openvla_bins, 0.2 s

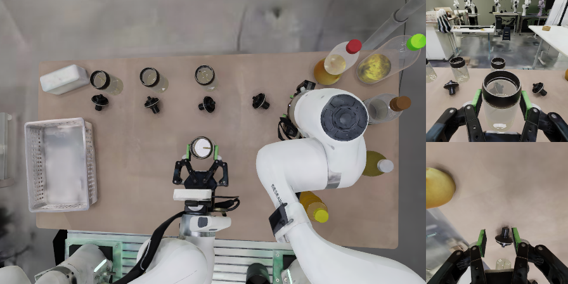R 217 -95 733, 6 -18 98, -31 93 19, 45. L -27 16 700, 5 -97 25, 99 2 -13, 62. Camera 852, -14 -1 -99

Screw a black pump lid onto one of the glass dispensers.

128 128 128 128 128 128 140 116 145 130 126 129 122 68
